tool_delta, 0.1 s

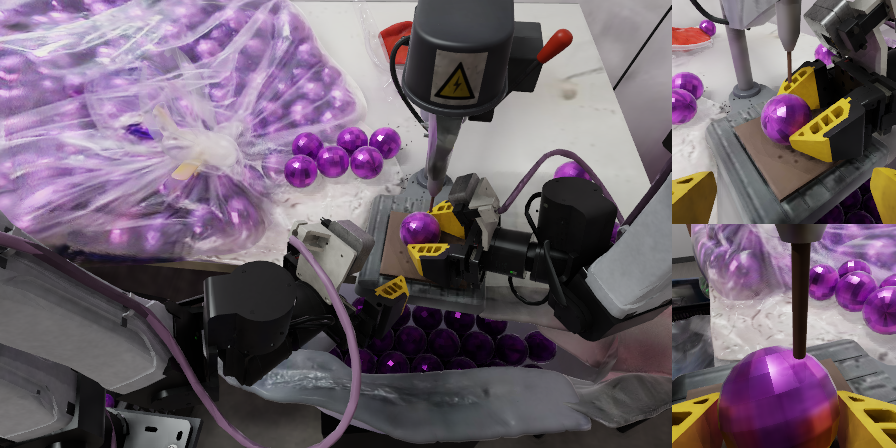R 91 493 358, -87 22 44, 45 1 89, 53. L 13 444 284, 69 23 69, 71 1 -71, 79. Camera 550, -4 79 61, 100 5 0

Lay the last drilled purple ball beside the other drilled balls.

R503503500500500499491 L500500500500500500501
